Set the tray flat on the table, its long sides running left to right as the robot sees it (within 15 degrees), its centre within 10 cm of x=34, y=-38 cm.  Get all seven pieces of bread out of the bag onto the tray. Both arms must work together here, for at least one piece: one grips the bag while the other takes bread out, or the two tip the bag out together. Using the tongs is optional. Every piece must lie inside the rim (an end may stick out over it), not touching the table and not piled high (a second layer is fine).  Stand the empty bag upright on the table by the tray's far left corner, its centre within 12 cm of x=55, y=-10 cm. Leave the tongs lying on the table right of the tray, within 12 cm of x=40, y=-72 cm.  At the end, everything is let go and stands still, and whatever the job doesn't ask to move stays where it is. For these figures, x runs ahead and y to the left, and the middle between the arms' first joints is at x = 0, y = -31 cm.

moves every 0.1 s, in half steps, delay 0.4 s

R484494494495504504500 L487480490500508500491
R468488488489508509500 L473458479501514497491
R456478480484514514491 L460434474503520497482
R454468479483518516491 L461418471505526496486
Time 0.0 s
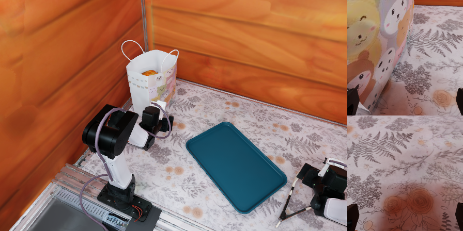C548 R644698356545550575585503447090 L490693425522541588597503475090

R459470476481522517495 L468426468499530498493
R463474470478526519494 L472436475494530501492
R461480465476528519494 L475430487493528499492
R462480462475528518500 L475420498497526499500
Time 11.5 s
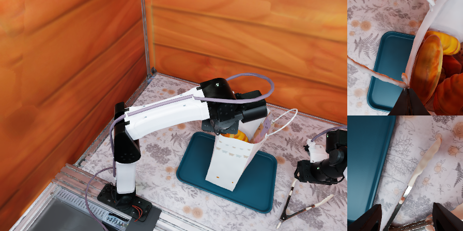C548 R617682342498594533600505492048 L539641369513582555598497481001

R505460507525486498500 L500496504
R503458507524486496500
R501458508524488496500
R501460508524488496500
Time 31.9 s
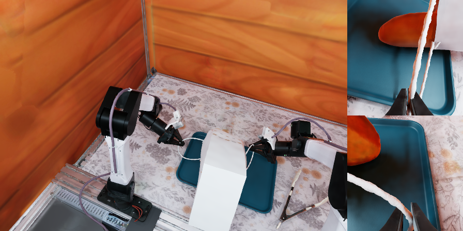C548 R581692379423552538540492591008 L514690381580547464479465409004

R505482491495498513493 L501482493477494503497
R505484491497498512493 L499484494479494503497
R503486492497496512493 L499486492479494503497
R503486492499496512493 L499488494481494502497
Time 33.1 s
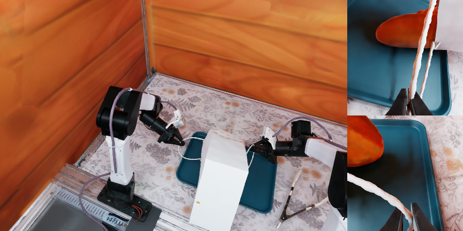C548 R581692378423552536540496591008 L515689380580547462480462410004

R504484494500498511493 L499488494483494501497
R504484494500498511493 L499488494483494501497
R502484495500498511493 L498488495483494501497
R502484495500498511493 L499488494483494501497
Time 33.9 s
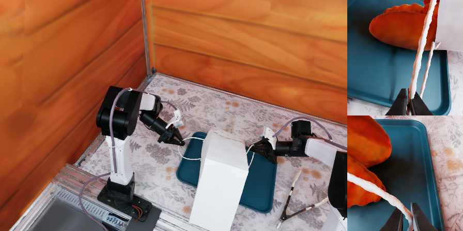C548 R581692378423552536540497591008 L515689380580547462480462410004

R502484495502498510493 L499488494483494501497
R503484497502498510493 L499488494485494500497
R503484497502498510493 L498488496485494500497
R503484497502498510493 L498488495485494500497
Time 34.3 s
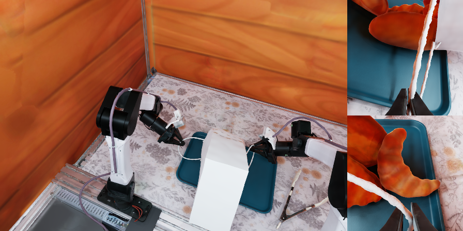C548 R581692378423552536541497591008 L515689380580547462480462410004

R503484497502498510493 L498488495485494500497
R503484497502498510493 L500488496485494500497
R503484497504498509493 L498488496485494500497
R504484498504498509493 L498488496487494499497
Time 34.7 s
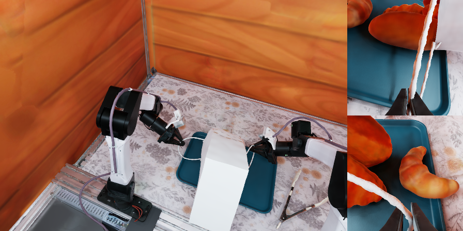C548 R581692378422552536541498591008 L515689380580547462480461410004

R504478498502498510493 L498482496485494500497
R504474498500498511493 L498476496483494501497
R504466498499498512493 L499466498479494503497
R504458500497498512493 L499458498479494503497
R508458499495498513493 L503454497477494503497
R509460496492498512493 L506456493476494504497
R518472492490498513493 L513466490474494505497
R524480490490498513493 L519474488472496506497
R535492485489500516493 L531484486470496507497
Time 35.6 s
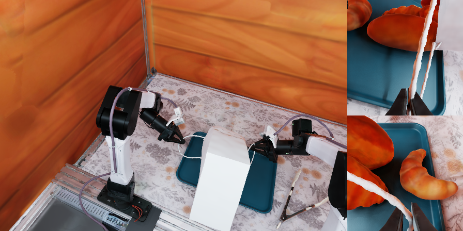C548 R581690378422552535541500591008 L515686381579547461481459411004

R546498480489502514493 L542490486470498507497
R550502480487502515493 L547496488470498507497
R552502484489502514493 L549500492470498507497
R548506485489502514493 L546502495470498507497
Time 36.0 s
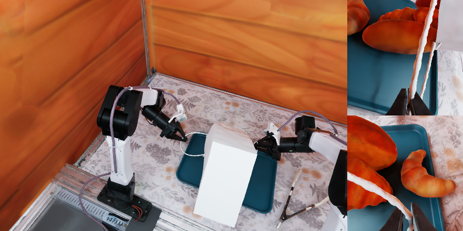C548 R583688378421552532541506591008 L517683381578547458482454413004

R546508484489502514493 L543504494470498507497
R536508487487502515493 L533504494468496507497
R526508491487500515493 L524504494468496507497
R518508492487500515493 L515504495468494507497
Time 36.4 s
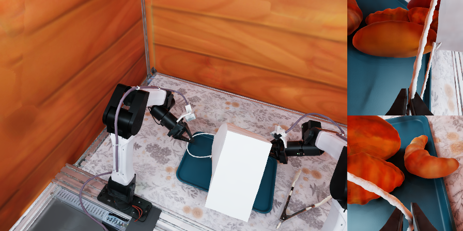C548 R590691375419551528542518589008 L524683379575545452483444419004

R514508492489500516493 L511502495469494509497
R509502490488500516493 L505498491469496509497
R506498489489502516493 L503494492469496509497
R504494489489502514493 L501490493471496508497
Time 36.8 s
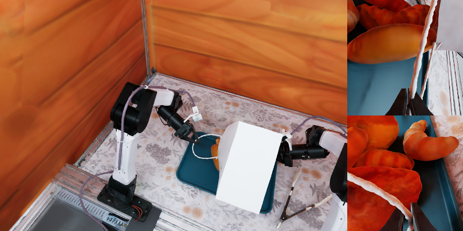C548 R595695373417550524542528586008 L530685379573544448484436425004

R503492488489500514493 L500488489471496508497
R500490491489500514493 L498486490471494508497
R500490489489500514493 L498486490471494508497
R500488489490502513493 L495486489471496508497
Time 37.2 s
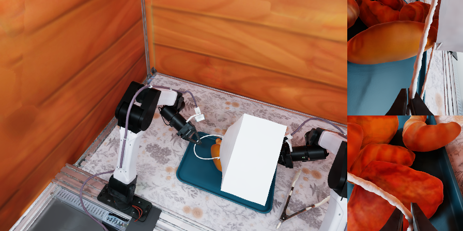C548 R596698372415549520541537583008 L531687379571542444487429431004

R500488489490502513493 L496486491471496508497
R500486491492502512493 L496486491473496508497
R500486491492502512493 L496486491475496507497
R499484494496502511493 L496486491478496505497
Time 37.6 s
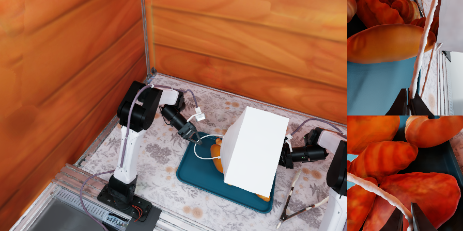C548 R596699371414548516540544580008 L531686379570540441490424436004

R500484496498502510493 L496488491480496504497
R502478499501502508493 L494484492484496503497
R501470502505502507493 L495478493486496502497
R501448506512500503493 L493462494495496498497
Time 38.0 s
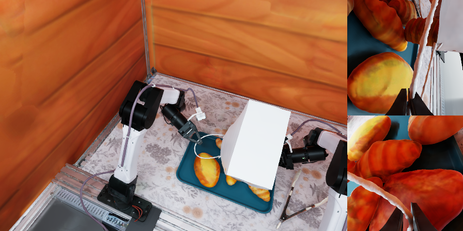C548 R596699370413547515539549578008 L532685379570539439492421440004

R501428513520500500493 L492448497502496495497
R498396520533498494493 L487426495515494489497
R496368526544496492493 L482406493526492484497
R493344529555496487493 L479394496535494480497
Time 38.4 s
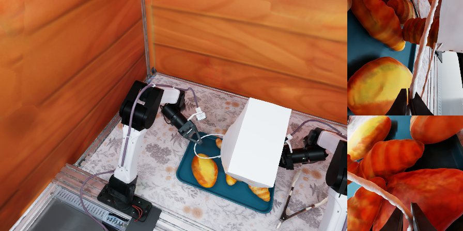C548 R595699369412546514539550577008 L531685378569538439492419441004

R495340528558498483493 L480396498538494477497
R492348527558496483493 L480408500540494476497
R489354531560494482493 L478416501543494474497
R485356531565492480493 L477422501548492475497
